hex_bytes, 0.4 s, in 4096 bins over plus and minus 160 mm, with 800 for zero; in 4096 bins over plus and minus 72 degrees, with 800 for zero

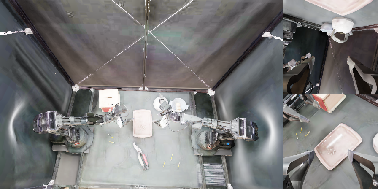R 114 1029 326, -66 70 26, 60 30 74, 64. L -58 1073 362, 88 34 33, -41 20 89, 64. Camera 1247, 2 90 44, 100 -2 0

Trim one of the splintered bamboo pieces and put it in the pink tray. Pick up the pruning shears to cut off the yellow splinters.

77377785680079D6F90008B78127C47F68A6942166
